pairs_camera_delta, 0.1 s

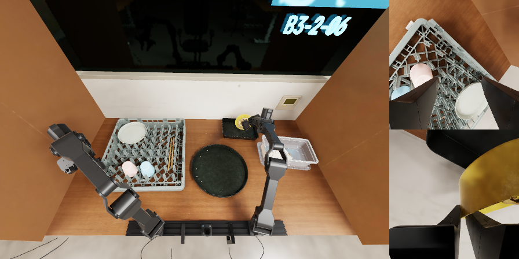R 405 -85 1057, -8 -32 94, -91 41 6, 4. L -465 125 665, -31 32 89, -60 -79 7, 50. Camera 901, 2 -63 -78

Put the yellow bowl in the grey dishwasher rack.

R: position x=-3 y=-2 z=-2 rotation rx=+3.4 ry=+5.5 rz=-7.7 grip=-4 | L: position x=+0 y=+0 z=+0 grip=-1
